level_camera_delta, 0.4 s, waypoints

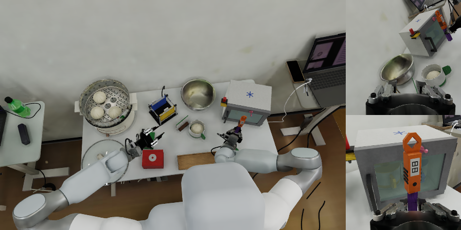R 355 1287 530, 45 50 74, 86 -1 -51, 19. L -90 1137 460, 61 41 68, 46 51 -73, 41. Camera 1409, -2 90 43, 100 2 0

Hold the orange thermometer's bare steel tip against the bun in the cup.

R521515494498515500481 L451486481459468467501
